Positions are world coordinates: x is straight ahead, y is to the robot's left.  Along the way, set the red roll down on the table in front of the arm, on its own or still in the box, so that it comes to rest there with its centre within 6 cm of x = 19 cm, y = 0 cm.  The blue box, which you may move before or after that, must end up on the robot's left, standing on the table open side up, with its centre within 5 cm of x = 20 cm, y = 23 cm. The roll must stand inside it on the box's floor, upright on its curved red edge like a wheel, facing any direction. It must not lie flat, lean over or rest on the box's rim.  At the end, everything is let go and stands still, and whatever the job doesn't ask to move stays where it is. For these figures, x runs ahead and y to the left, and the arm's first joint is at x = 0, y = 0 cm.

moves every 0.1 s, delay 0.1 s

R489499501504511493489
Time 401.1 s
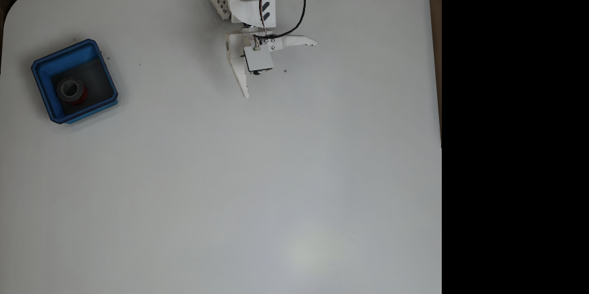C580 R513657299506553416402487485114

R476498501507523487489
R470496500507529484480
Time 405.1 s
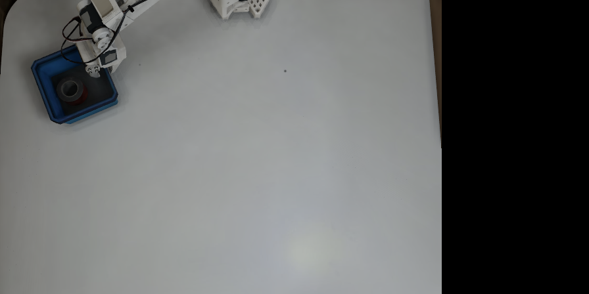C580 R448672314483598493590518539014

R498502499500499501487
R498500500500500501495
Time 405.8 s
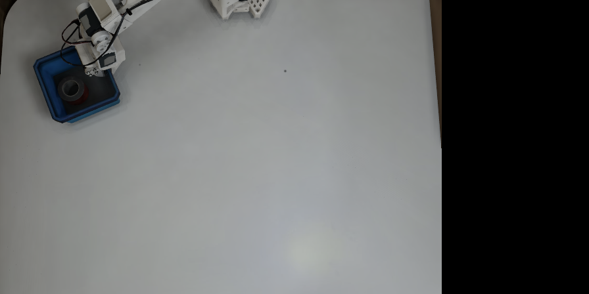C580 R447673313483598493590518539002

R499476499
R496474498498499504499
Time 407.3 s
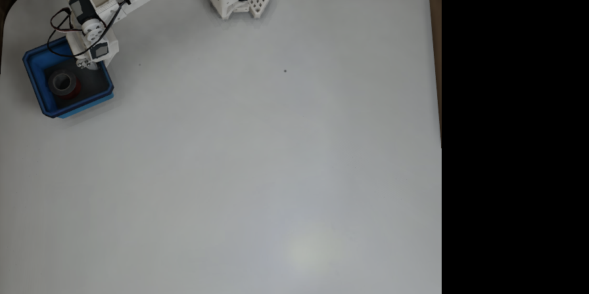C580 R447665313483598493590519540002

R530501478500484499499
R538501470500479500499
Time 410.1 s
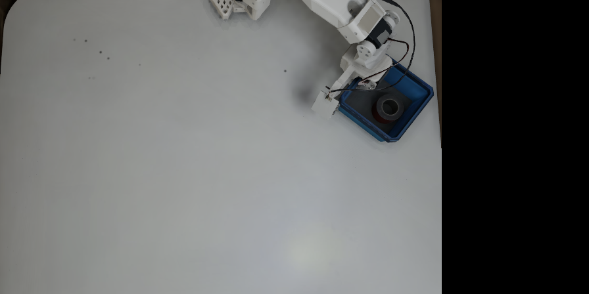C580 R557672306514598488425519563003

R499503501501500501505
R499503501
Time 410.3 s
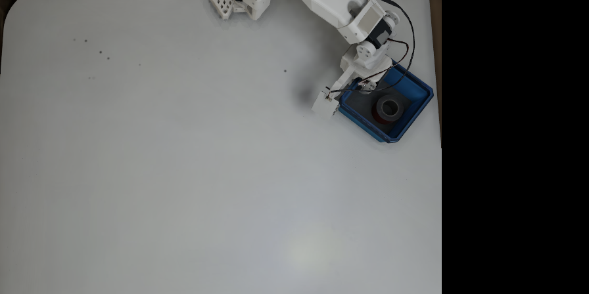C580 R557672306514598488425519563010

R499504501
R499504501
R500502501
hold
R499502500
hold
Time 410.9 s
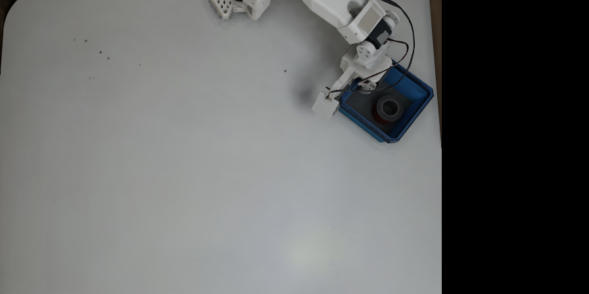C580 R558672305515598488425519563010

hold
hold
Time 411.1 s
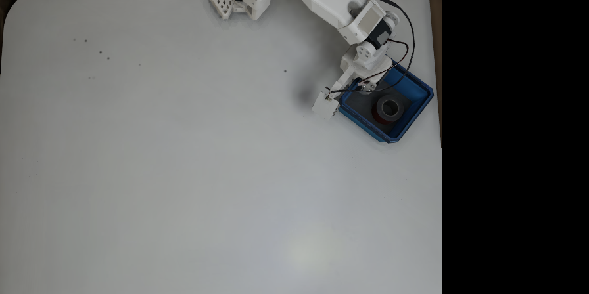C580 R558673305514598488425519563010

hold
R496493504500500500508
R492485506500500500508
R494474505500499500510
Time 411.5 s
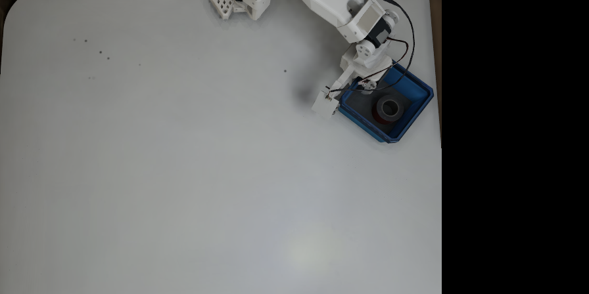C580 R557671306516598487425521563014

R496469504500499500506
R503477500496486500500
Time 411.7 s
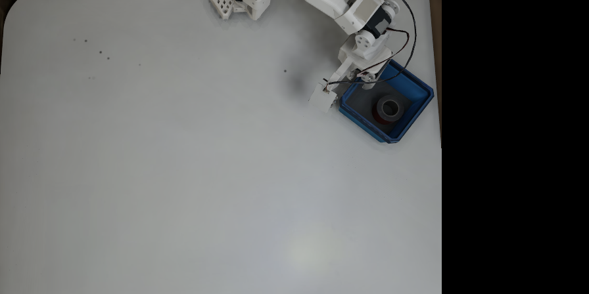C580 R555666307514598488425518563019

R507487498494472501500
R508495499493469503500
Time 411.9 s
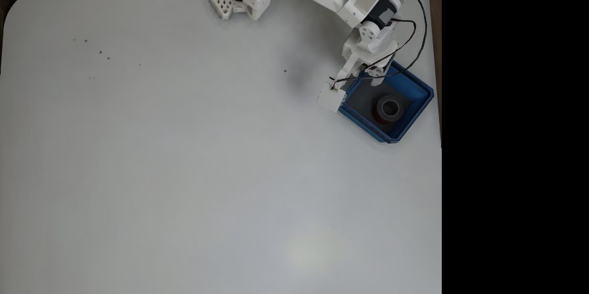C580 R557661307517598486416521550021

R508500499493468503500
R509502499493467504500
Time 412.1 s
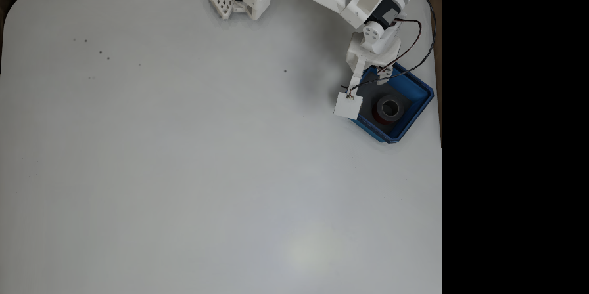C580 R558661306517597486406521528021

R509501499493468504500
R509501499492468503500
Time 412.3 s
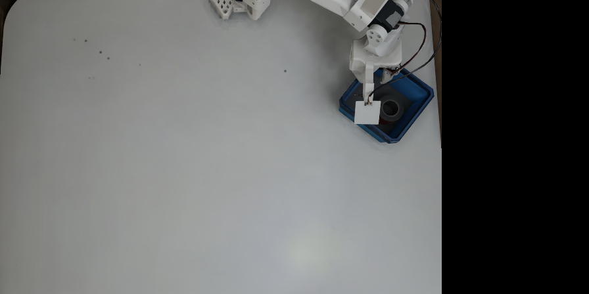C580 R559662306518597486402518503021

R509501499492468503500
R510501499492468503500
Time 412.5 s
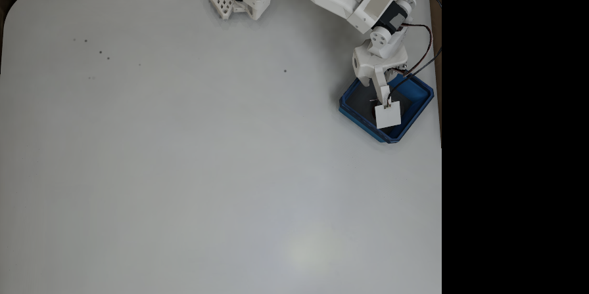C580 R561662306519597485404515478021

R510501499492468504500
R509501499492469503500
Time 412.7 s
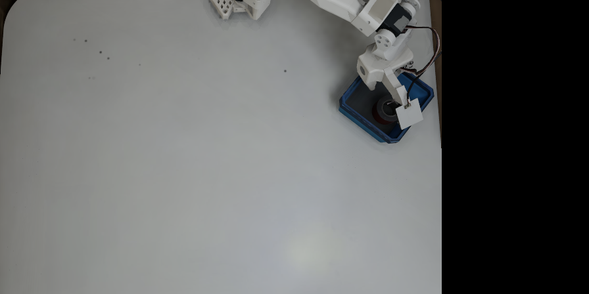C580 R563662306520597484412511454021

R509501499492471503500
R506500499494479502500
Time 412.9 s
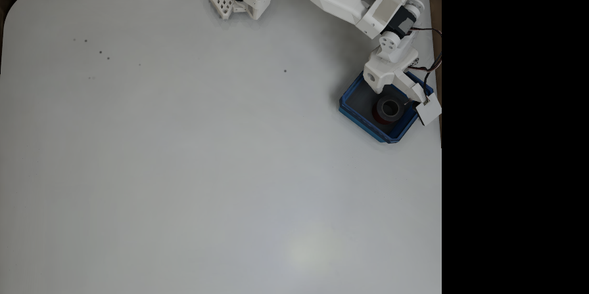C580 R565663305521596483425505435021

R505499500496487501500
R503499500498494500500
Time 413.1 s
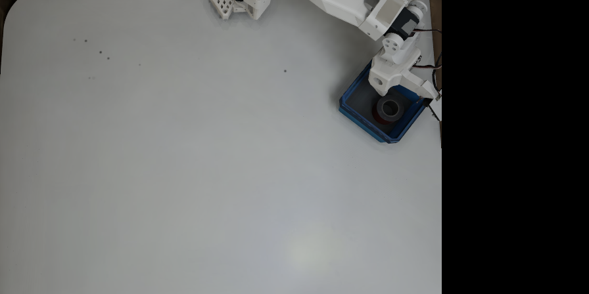C580 R566663305522596483434502425021

hold
hold
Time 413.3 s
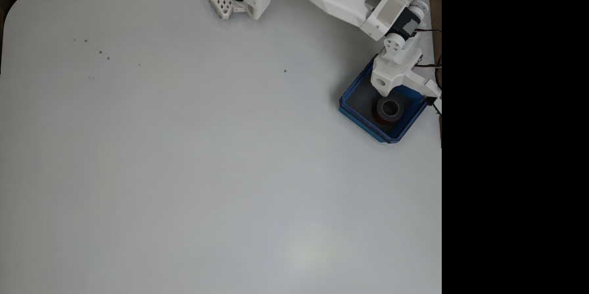C580 R566663305523596483436501423021

hold
R505506499500499501500
R509512497
